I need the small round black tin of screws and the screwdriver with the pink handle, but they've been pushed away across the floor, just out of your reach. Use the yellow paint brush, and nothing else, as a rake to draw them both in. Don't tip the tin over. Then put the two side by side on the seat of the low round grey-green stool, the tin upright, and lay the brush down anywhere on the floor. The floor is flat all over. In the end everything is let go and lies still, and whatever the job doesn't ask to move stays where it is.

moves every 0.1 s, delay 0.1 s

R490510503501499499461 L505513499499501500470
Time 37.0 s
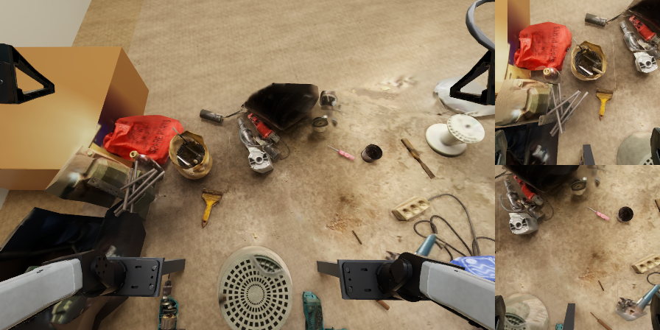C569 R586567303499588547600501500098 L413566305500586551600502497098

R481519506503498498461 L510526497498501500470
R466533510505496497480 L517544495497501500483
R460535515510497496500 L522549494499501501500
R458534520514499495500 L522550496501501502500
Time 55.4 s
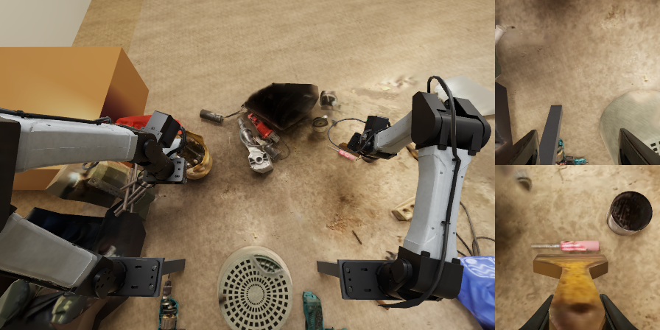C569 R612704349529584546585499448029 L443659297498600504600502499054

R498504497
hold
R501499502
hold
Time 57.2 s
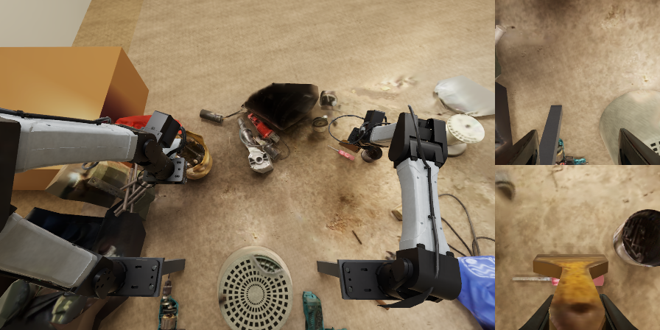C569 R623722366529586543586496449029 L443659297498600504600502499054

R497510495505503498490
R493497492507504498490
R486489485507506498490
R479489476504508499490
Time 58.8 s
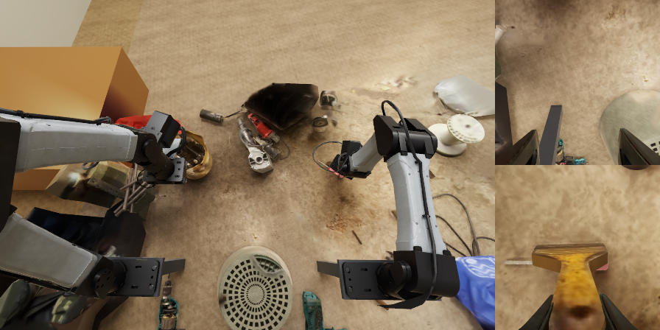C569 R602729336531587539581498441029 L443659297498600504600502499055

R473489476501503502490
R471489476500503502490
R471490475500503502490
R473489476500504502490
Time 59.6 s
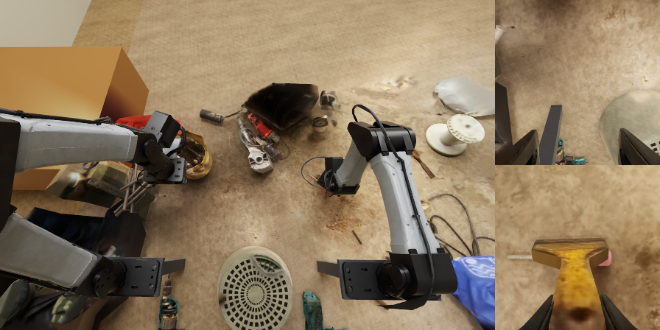C569 R585729318528589535581498441029 L443659297498600504600502499055

R474492468498503502490
R480492474499503501490
R482492476498501500490
R484492476497499499490
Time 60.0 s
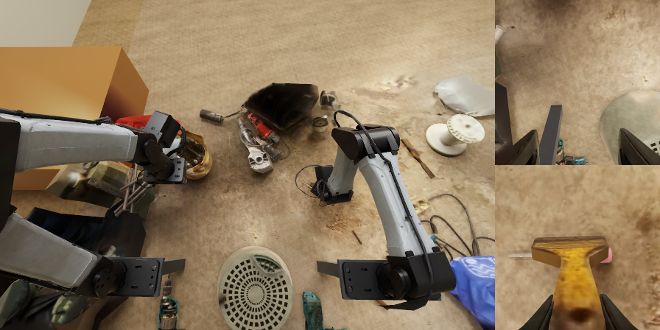C569 R578729309526591533581498441029 L443659297498600504600502499055

R492476485496496499490
R499460493496494498490
R512455511499495498490
R521457529503495498490
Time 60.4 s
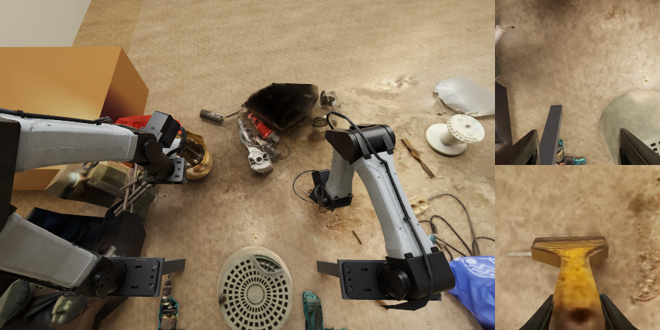C569 R576725303525592529583495445029 L443659297498600504600502499055

R525467532505496498490
R531476524503496497490
R532482519502495497490
R536483522502496496490
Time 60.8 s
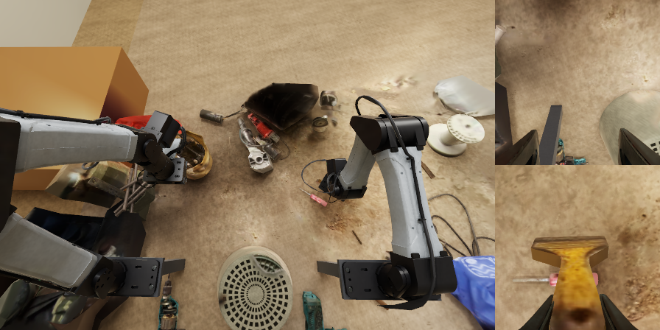C569 R585717310526591532584495445029 L443659297498600504600502499055

R526483523504496497490
R526481528505497497490
R529480533506498497490
R536479537507500497490
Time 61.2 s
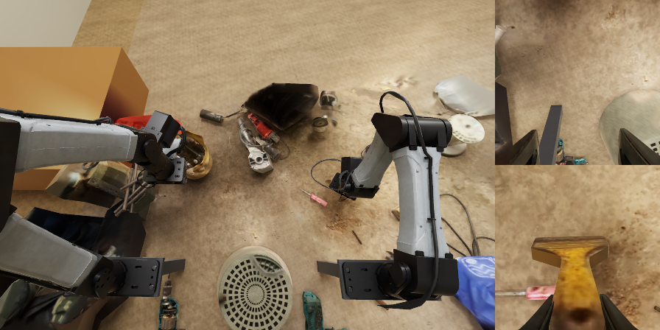C569 R594717311528591531584493446029 L443659297498600504600502499055

R530480531506500497490
R529480528505500497490
R529480528505500497490
R536479532506501497490
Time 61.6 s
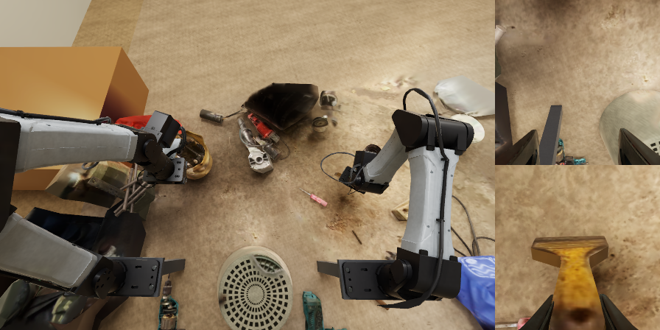C569 R605716318530589534582493443029 L443659297498600504600502499055

R534478531507501497490
R534477531507501497490
R533477532506499497490
R537477534506499497490
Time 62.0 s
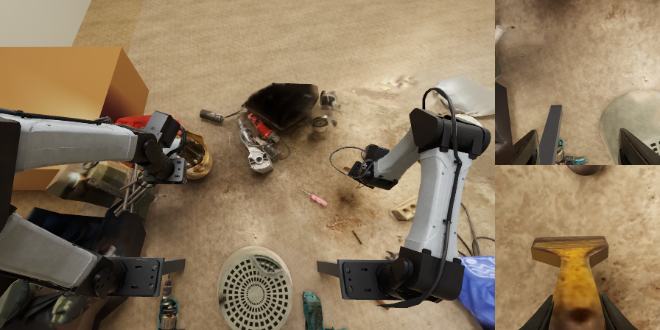C569 R615715323533587536580494441029 L443659297498600504600502499055

R533477532506500496490
R529478528505500497490
R522480524504499497490
R521481522504499497490
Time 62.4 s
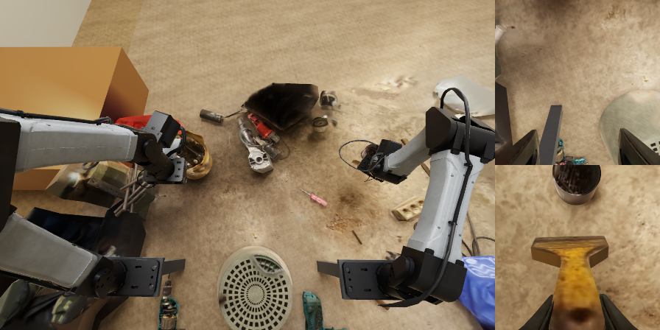C569 R625713330535585539579495439029 L443659297498600504600502499055

R521481520504499497490
R518482518504499498490
R515483517504499498490
R512484516504499498490
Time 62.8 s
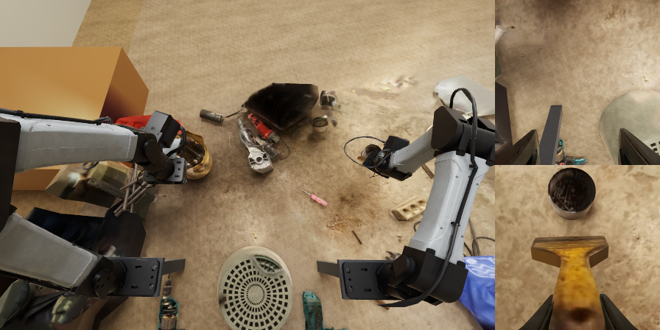C569 R630711333537584540579495439029 L443659297498600504600502499055

R511485516504499498490
R511485515504499498490
R512486514503500498490
R510487512503500499490
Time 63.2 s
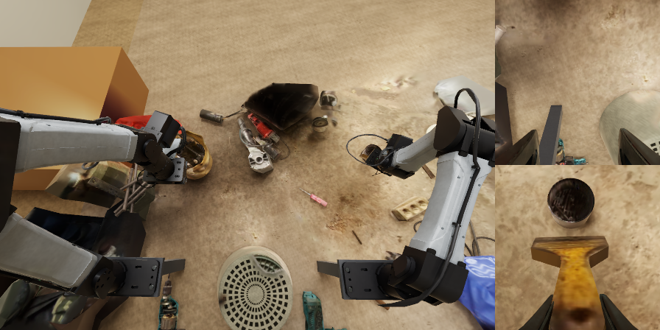C569 R633710335537583542579495439029 L443659297498600504600502499055

R507488511
R505489509
R503489508
R503489509
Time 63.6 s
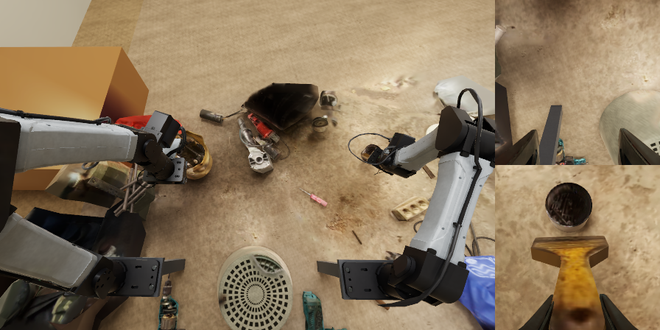C569 R634710335537583541579495439029 L443659297498600504600502499055

R504488509502500498490
R504489509502500498490
R504489509503500498490
R504489508503500498490
R504489508502500498490
R503490507
R502493505
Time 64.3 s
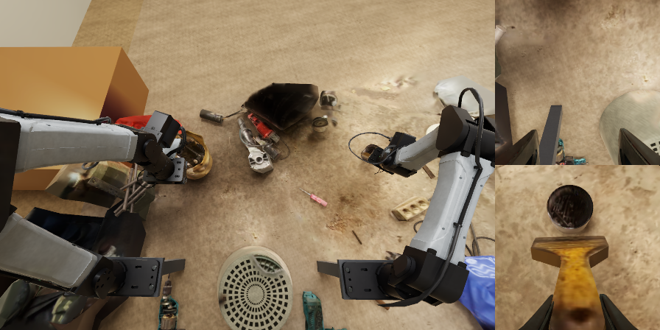C569 R634709337537583542579495439029 L443659297498600504600502499055

R501497502
hold
R500502498
R500502498
R500502498
R500501498
R500502498
R500501498
R500501498
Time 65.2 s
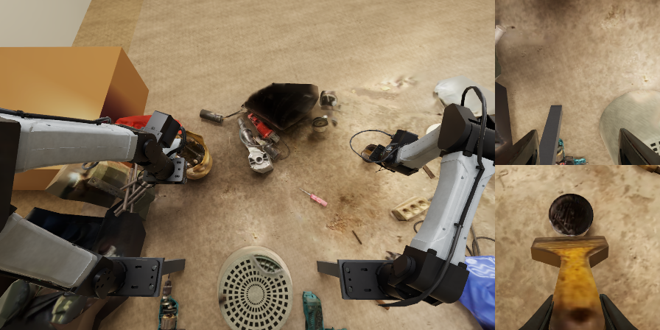C569 R635707338538582543579495439029 L443659297498600504600502499055

hold
R500502499
R500502499
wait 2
R504508503498500501490
R509515508497500502490
R516521518497500502490
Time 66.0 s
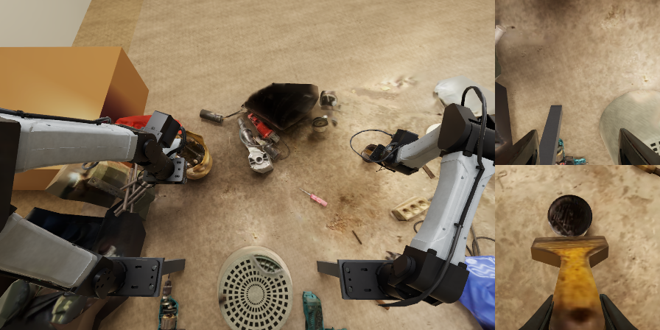C569 R636706340539581544579495439029 L443659297498600504600502499055

R519531517496500502490
R513539504493501504490
R512544499491501505490
R512543501492501505490
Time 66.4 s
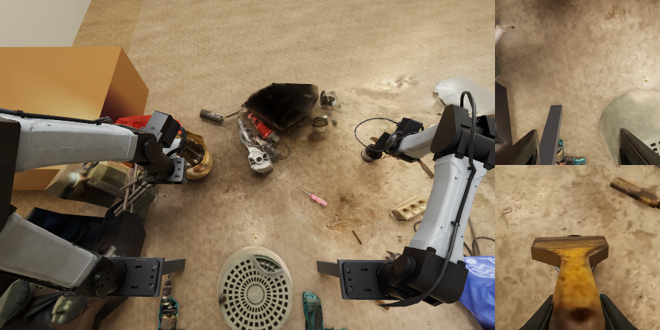C569 R645707352541578547579496439029 L443659297498600504600502499055

R512539504494501504490
R514538506495501503490
R514540508496501503490
R509539501495501503490
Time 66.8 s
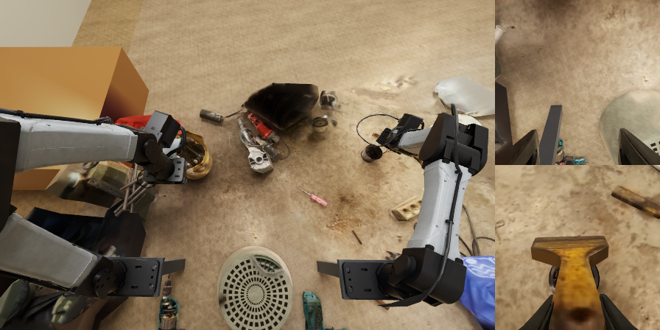C569 R652711361543577548578496438029 L443659297498600504600502499055

R503544492495501504490
R498548485495501504490
R496550482495502504490
R492549477495504506490
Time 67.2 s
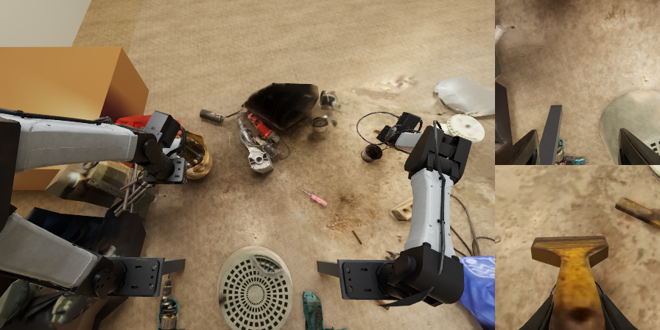C569 R655717366544575550578496437029 L443659297498600504600502499055

R484541466490507510490
R477532459486509514490
R472523455483512517490
R469511456480514519490
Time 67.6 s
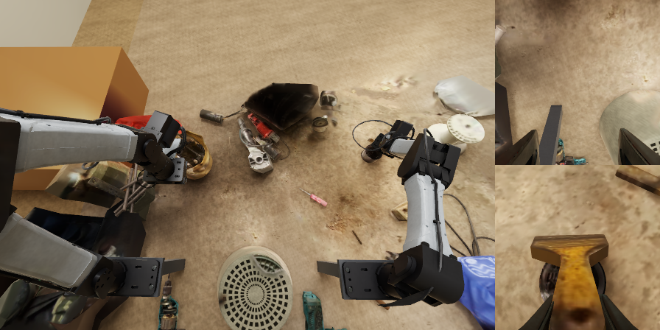C569 R653726360542580543575497434029 L443659297498600504600502499055

R466507458481513520490
R464506460483512518490
R460506463488509514490
R459506467492506511490
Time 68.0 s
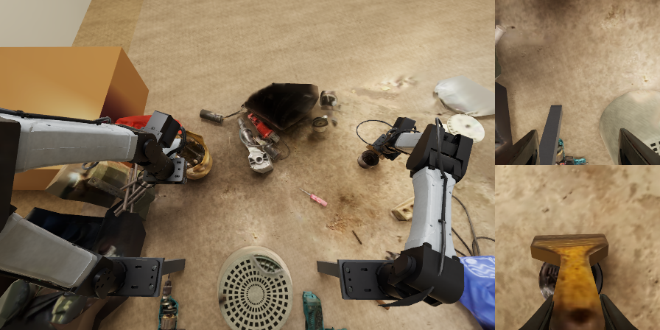C569 R649724353536588531567498426029 L443659297498600504600502499055

R455507465494504508490
R455506466497503506490
R456505466498502505490
R457505467499502504490
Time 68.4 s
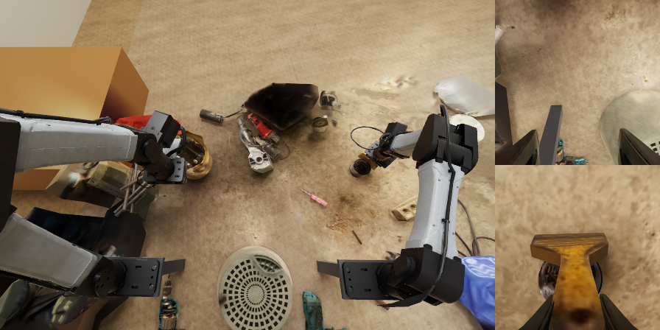C569 R637724342532592524565497424029 L443659297498600504600502499055

R467504476500502503490
R467504475500502503490
R466503473500502504490
R470503475499501504490
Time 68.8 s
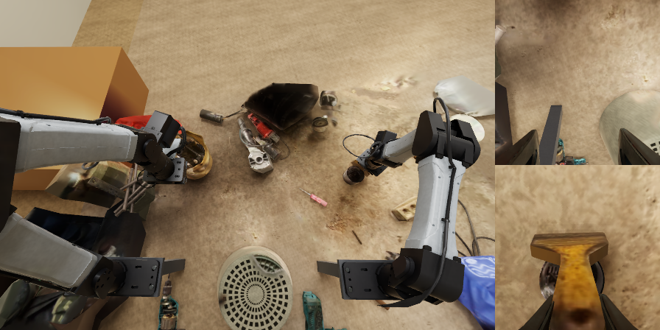C569 R628725334531592523565497424029 L443659297498600504600502499055

R469504474498500504490
R469505473497500504490
R470496472496499504490
R472489474495497504490
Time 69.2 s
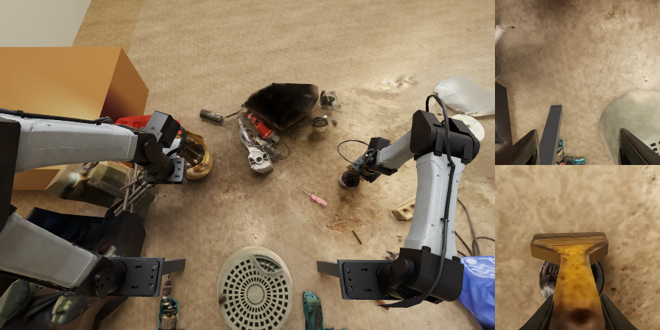C569 R621725328531592524565497424029 L443659297498600504600502499055

R480472485497496502490
R487457496501495500490
R480457501504492499490
R470464501505489498490
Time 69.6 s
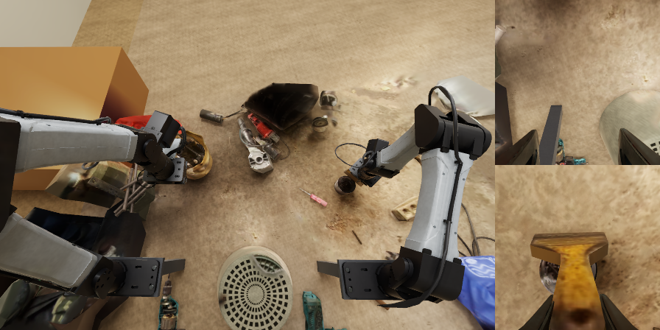C569 R615716322530593521568495427029 L443659297498600504600502499055

R468478499504489499490
R463490491502489499490
R463493489503489499490
R461492490504488498490
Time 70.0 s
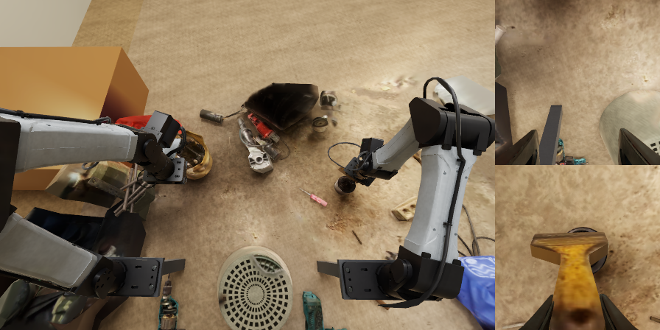C569 R605710320528592526576496435029 L443659297498600504600502499055

R467491496504490498490
R473490501505491498490
R479490503506493498490
R481490500505494498490
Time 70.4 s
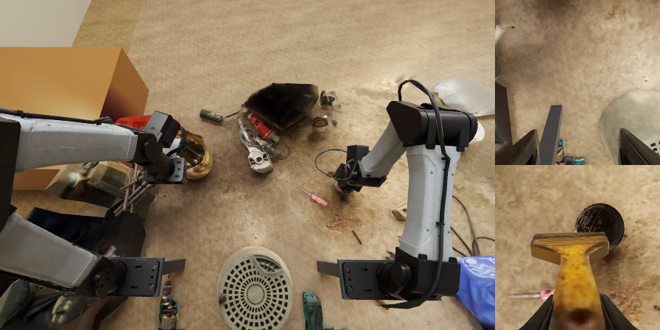C569 R594709316525592530583496444029 L443659297498600504600502499055

R482492499504495498490
R485493499503496498490
R489493500503497498490
R491494499503498499490
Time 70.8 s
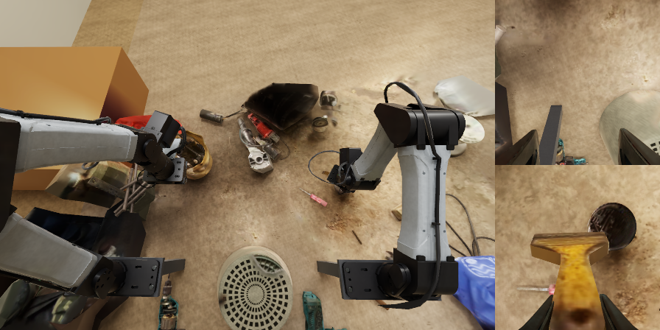C569 R588708316524591534587496450029 L443659297498600504600502499055

R492494499502498499490
R491494498
R490494498502498499490
R492495499
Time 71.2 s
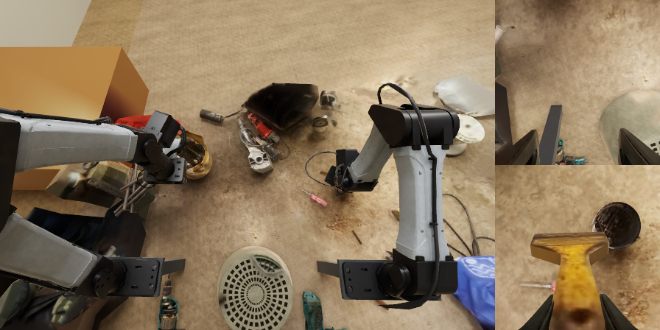C569 R585707316524590536588495453029 L443659297498600504600502499055

R496495499
R499496500
R500496499
R500496498
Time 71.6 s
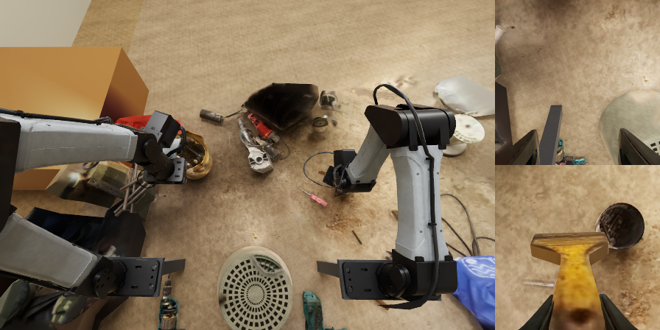C569 R584707316524590537589495455029 L443659297498600504600502499055

R500497498
R499497499
R499498501
R499498502
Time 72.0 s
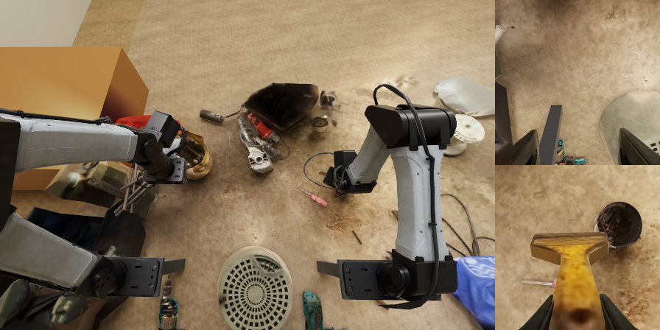C569 R584706315524590537589495454029 L443659297498600504600502499055

hold
hold
hold
hold
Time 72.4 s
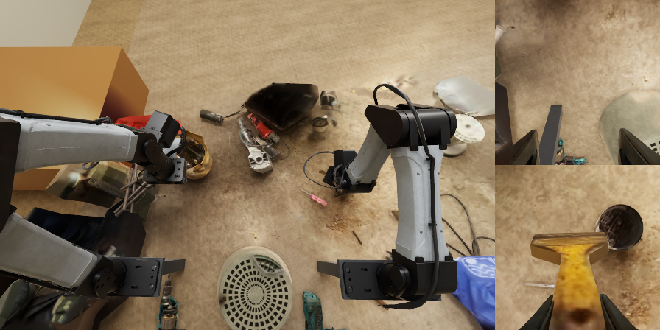C569 R584706316524589538588496454029 L443659297498600504600502499055

R488500500502494500508
R476499502505488501500
R463500498506483501500
R456503495505480501500
R460506492504481501500
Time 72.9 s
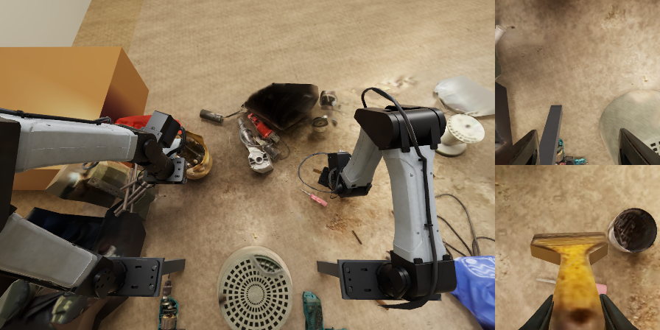C569 R576704316520587544593498462029 L443659297498600504600502499055

R461510487502481500500
R462514481500481500500
R465516477498481500500
R464517476498480499500
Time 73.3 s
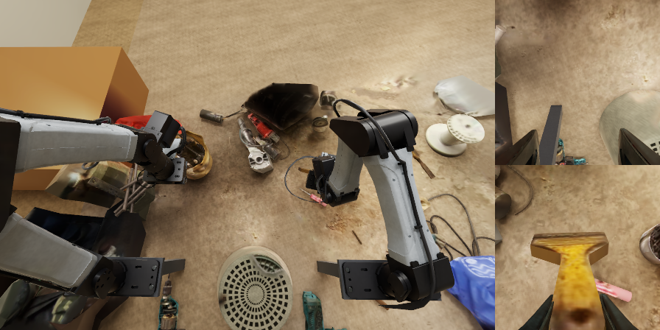C569 R562703316511584553598500480029 L443659297498600504600502499055

R463517476498480499500
R466517477498481499500
R464516477498480499500
R465516477498480499500
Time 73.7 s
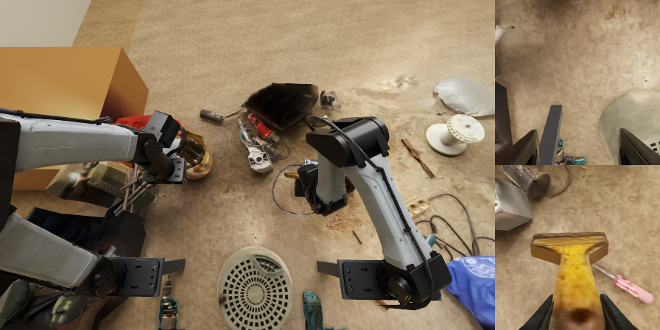C569 R549704311501583555600499499029 L443659297498600504600502499055

R467516479498481499500
R465517478498480499500
R464518477498479499500
R466518480499480499500
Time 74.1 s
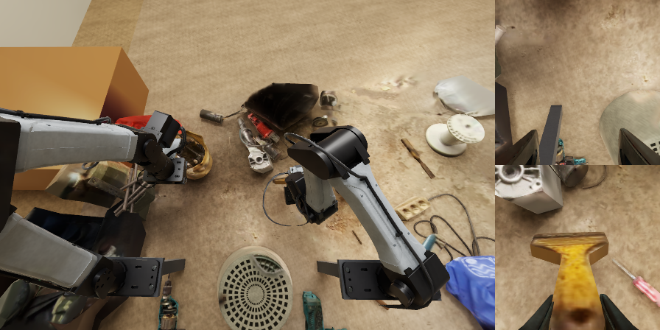C569 R537705306493583555599497517029 L443659297498600504600502499055

R464518481499478499500
R463518480499478499500
R467517481498479499500
R464519480499478499500
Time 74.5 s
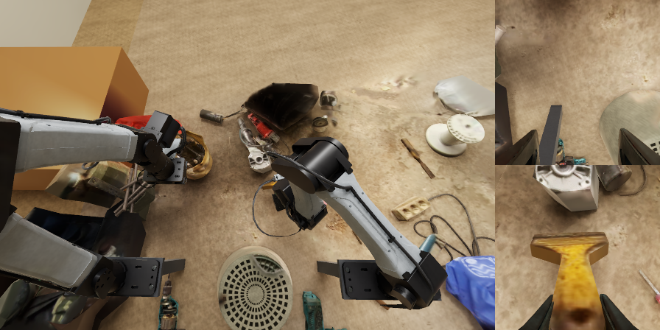C569 R525707303483581555594496535029 L443659297498600504600502499055

R463520481499477499500
R469521482498480499500
R470527486499479500500
R471533491500479500500
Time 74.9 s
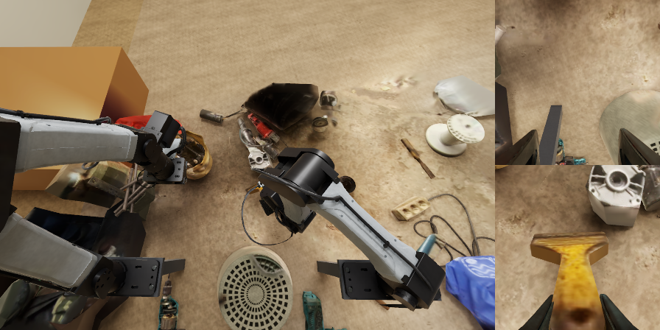C569 R511708301471579554586496551029 L443659297498600504600502499055

R482532491499483499500
R485536495500484500500
R487540500500484502500
R489538501500486502500
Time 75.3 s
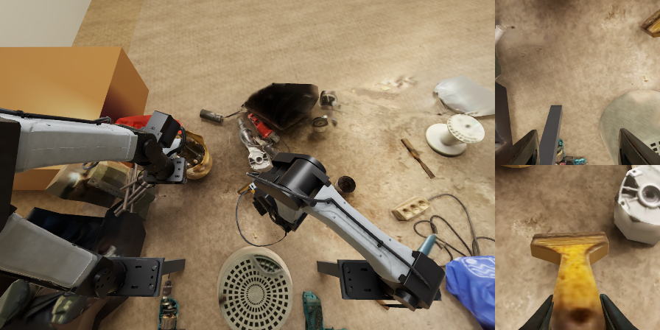C569 R504714302464577553579495562029 L443659297498600504600502499055

R493540503501488503500
R496541507502490504500
R500545504503492505500
R508545495502494504500
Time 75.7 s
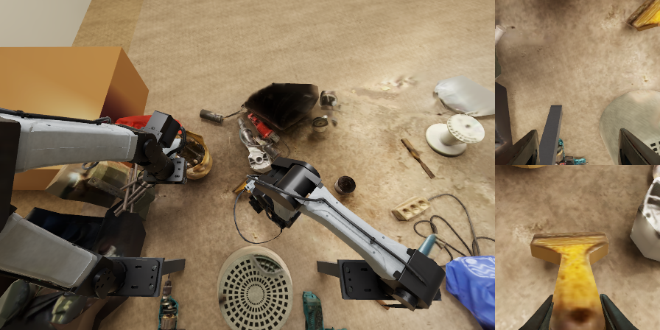C569 R499724306457574553574495567029 L443659297498600504600502499055

R518543481498495500500
R523543475495496498500
R527539471492496495500
R529538468489496492500
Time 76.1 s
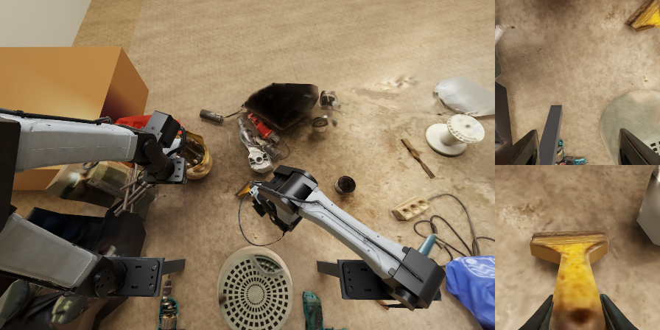C569 R503734304457573553573494568029 L443659297498600504600502499055

R528536468488496491500
R536546460484496487500
R544555452480496484500
R542553454481496484500
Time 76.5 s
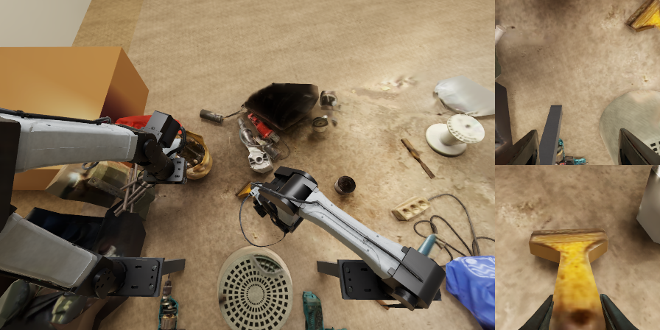C569 R504735303457573553573494568029 L443659297498600504600502499055

R539550456482496485500
R533540463485496488500
R535545460483496486500
R540554456480496483500
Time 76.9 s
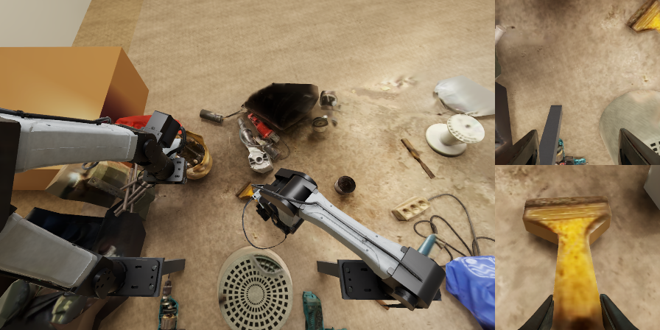C569 R508741299462579548573494568029 L443659297498600504600502499055

R538551457481496485500
R537551458480497484500
R537550459480497484500
R532551464481497485500
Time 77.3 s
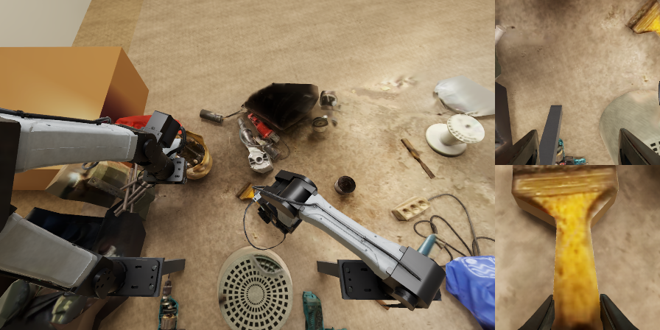C569 R511749296469586541572493569029 L443659297498600504600502499055

R528549467483497487500
R527539469485497490518
R526530469487497492518
R526524469488497493512
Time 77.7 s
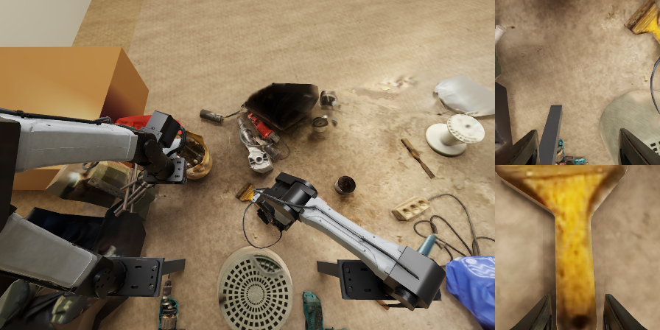C569 R512757295474590536572493569041 L443659297498600504600502499055

R524522471489497494500
R523521473490497495500
R521521474491497495500
R518506478492497497500
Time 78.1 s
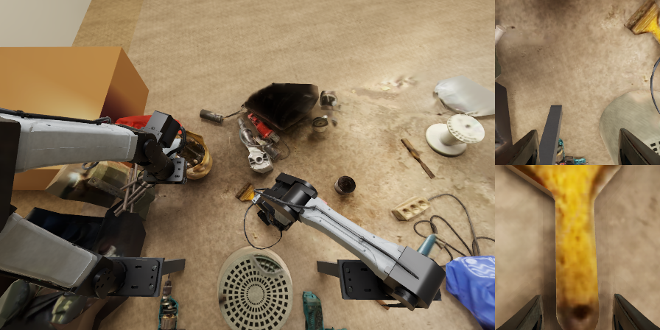C569 R514759293476592532571494570047 L443659297498600504600502499055

R510488486495497499500
R508470495497495499516
R507458504498493499516
R505460521500492502509
